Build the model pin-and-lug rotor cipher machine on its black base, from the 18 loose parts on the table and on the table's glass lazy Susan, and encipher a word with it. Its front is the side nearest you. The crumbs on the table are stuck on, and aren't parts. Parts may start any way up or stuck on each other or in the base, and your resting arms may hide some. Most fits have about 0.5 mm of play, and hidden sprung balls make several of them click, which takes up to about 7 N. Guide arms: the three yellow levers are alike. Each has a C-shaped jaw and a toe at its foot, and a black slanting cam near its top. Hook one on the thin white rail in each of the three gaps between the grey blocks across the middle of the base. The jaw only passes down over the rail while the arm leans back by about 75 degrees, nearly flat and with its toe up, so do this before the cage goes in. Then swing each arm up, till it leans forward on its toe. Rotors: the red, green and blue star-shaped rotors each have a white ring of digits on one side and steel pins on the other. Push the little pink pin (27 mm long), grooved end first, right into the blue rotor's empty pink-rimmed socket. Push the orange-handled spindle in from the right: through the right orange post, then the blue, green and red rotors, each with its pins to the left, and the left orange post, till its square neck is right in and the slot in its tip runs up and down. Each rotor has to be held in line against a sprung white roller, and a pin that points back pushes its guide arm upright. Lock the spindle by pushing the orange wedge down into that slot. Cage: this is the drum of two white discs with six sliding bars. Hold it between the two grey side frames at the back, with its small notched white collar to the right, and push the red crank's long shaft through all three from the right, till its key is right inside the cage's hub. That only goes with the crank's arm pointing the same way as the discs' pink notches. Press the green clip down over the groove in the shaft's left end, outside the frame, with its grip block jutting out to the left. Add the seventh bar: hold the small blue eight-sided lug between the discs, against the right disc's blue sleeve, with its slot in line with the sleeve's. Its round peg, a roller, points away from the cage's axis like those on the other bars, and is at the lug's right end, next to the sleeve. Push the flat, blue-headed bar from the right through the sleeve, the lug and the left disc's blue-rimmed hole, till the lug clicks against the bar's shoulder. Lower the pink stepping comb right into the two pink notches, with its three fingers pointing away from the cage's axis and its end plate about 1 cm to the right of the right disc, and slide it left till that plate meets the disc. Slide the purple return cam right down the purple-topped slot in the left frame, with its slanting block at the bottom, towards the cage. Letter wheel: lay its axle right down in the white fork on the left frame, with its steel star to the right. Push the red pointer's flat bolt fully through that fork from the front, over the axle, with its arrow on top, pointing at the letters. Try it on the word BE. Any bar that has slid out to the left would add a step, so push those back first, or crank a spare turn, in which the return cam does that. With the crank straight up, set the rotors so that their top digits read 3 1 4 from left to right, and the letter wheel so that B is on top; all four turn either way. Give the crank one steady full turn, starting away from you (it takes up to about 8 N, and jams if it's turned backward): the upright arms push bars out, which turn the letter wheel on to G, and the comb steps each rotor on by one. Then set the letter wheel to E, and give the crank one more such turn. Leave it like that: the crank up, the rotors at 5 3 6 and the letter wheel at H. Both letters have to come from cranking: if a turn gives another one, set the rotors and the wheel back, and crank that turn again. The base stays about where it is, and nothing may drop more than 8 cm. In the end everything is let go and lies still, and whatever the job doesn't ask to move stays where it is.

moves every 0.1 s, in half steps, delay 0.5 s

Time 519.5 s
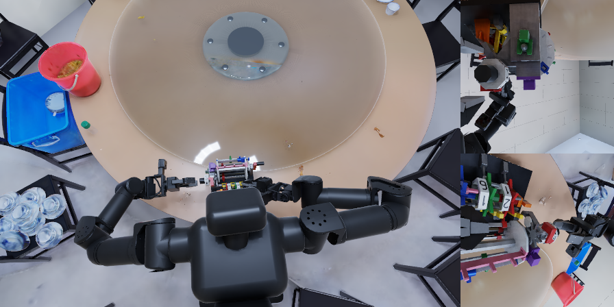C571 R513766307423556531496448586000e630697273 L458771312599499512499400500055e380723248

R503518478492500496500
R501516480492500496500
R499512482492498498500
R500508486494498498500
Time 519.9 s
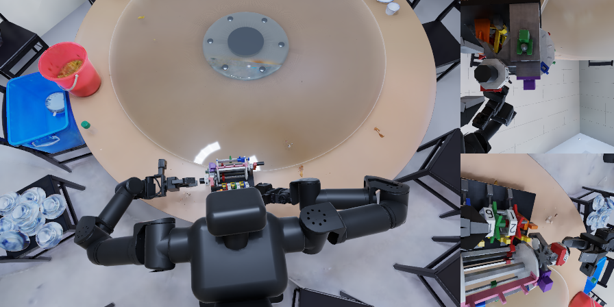C571 R515772300428566522494462592000e630698274 L458771312599499512499400500055e380723248

R500508486494500498500
R498508484
R498508486496498498500
R500508486494498498500
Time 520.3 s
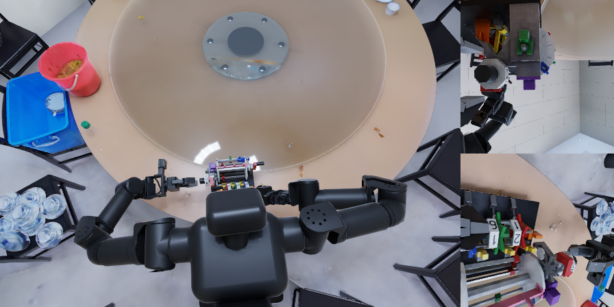C571 R515775298430569519493467594000e629699275 L458771312599499512499400500055e380723248

R498502490
R498500494
R498498494
R498498494
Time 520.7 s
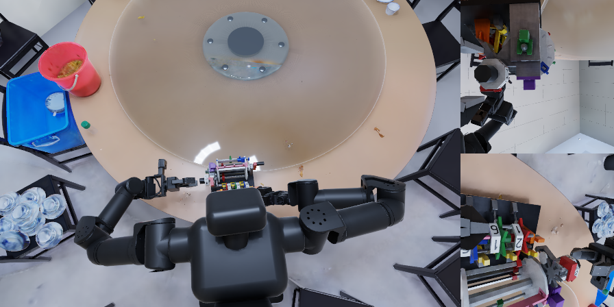C571 R516777296431570517492469595000e629700276 L458771312599499512499400500055e380723248

R498498494
R498500496
hold
hold
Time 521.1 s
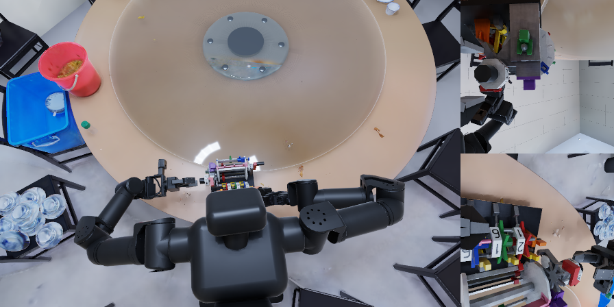C571 R516778295431571515492471595000e629700276 L458771312599499512499400500055e380723248

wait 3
R498514504
R498528508
R498526508
R500518508
R500500510
R500488512
R499480518
R499482522
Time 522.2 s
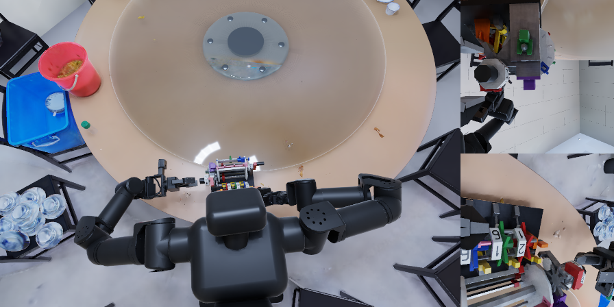C571 R515781296431571515491471595000e628701278 L458771312599499512499400500055e380723248

R499484524
R499486526
R499488528
R499492530
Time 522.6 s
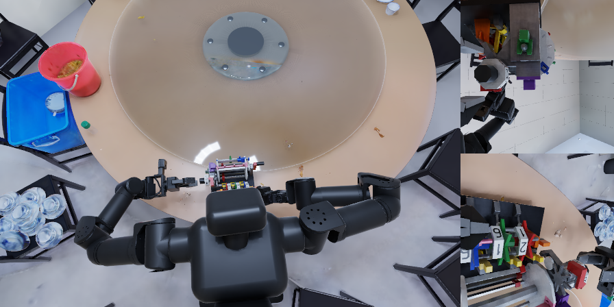C571 R515781297431571514491472596000e628702279 L458771312599499512499400500055e380723248

R501496520
R500496510
R500488500
R500478496
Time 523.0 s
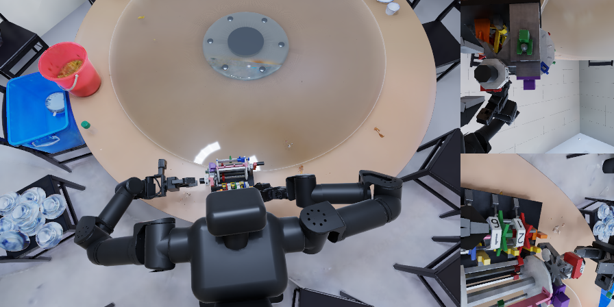C571 R515778301431571514491472596000e628701280 L458771312599499512499400500055e380723248

R502472496
R502472496
R502494484
R503514472
